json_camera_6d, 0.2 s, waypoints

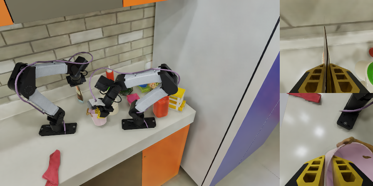R -226 126 1021, -54 80 25, -57 -57 59, 11. L -404 -63 1197, -26 25 93, 89 -32 33, 7. Camera 848, 1 -78 -63
{"right": {"position": [-0.226, 0.126, 1.021], "rotation": [-0.617, -0.172, -0.768, -0.575, -0.568, 0.589], "gripper": 0.011}, "left": {"position": [-0.404, -0.063, 1.197], "rotation": [-0.382, -0.914, 0.138, 0.887, -0.321, 0.333], "gripper": 0.007}}

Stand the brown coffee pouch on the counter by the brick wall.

{"right": {"position": [-0.240, 0.150, 1.017], "rotation": [-0.441, -0.171, -0.881, -0.703, -0.544, 0.457], "gripper": 0.000}, "left": {"position": [-0.404, -0.063, 1.197], "rotation": [-0.381, -0.914, 0.138, 0.887, -0.320, 0.333], "gripper": 0.000}}
